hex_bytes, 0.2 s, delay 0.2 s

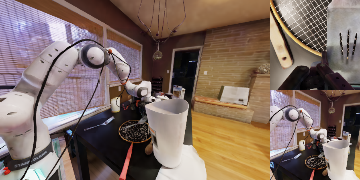R 101 424 724, 1 100 2, -74 0 67, 54. Camera 510, 0 21 98, 100 -1 0

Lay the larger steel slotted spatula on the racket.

7B979E8A47FD8037F1D68
